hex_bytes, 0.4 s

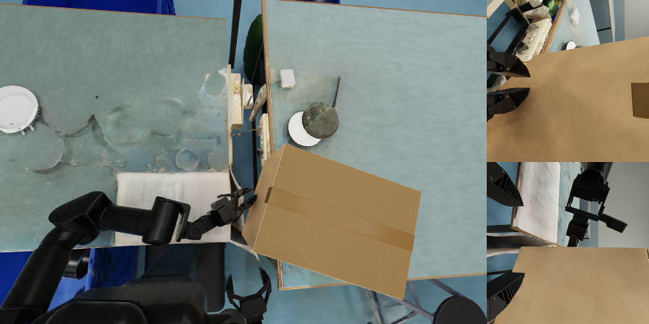R 92 783 -226, -20 14 97, 98 0 20, 94. L 115 768 14, 81 36 47, 50 2 -87, 17. Camera 857, 11 98 16, 99 -11 0

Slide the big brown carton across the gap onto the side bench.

7F07C58487BF80180A6C38087B87C18047F97FEC13
